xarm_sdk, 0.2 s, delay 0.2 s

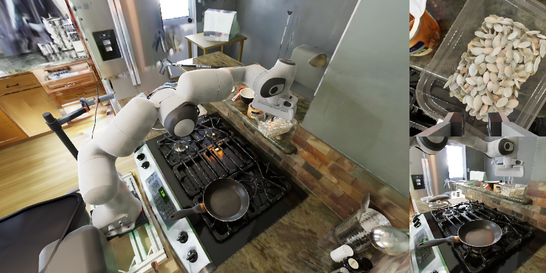R 768 -69 275, 0 0 -100, 39 -92 0, 21. Camera 109 -512 872, 38 60 -71, 85 -53 0
arm.set_servo_cartesian([768.3, -68.5, 275.1, 179.9, 0.2, 22.9])
arm.set_gripper_position(228)

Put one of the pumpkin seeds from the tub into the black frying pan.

arm.set_servo_cartesian([781.3, -69.8, 262.1, 179.7, -2.1, 27.3])
arm.set_gripper_position(227)
